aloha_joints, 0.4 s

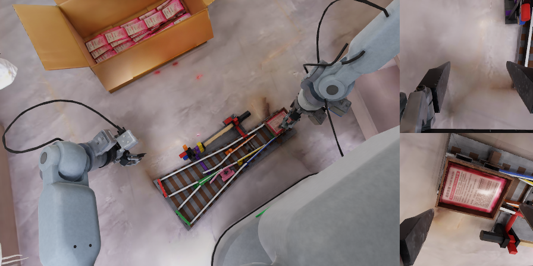R joints 25 45 -124 115 -65 6 -30, 242 -216 129, 7 12 -99, -42 91 8, 92. L joints 44 -35 6 -83 0 7 66, 415 261 179, 5 -48 -88, -100 -6 -2, 60. Camera 151 199 1089, 21 -14 -97, -55 -84 0
[0.765, -0.611, 0.102, -1.448, 0.001, 0.126, 1.159, 0.59, 0.440, 0.785, -2.164, 2.009, -1.134, 0.098, -0.524, 0.90]

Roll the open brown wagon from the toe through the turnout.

[0.751, -0.616, 0.101, -1.425, 0.000, 0.115, 1.168, 0.60, 0.467, 0.774, -2.225, 2.007, -1.303, 0.101, -0.441, 0.91]
